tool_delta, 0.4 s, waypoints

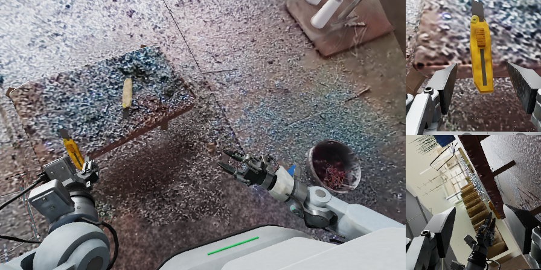R 156 591 139, -90 8 43, -13 89 -43, 53. L -242 589 113, -37 70 62, 85 -2 53, 53. Camera 864, 15 93 33, 99 -16 0

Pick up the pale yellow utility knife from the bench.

R500500500500500500501 L557561485492487516501
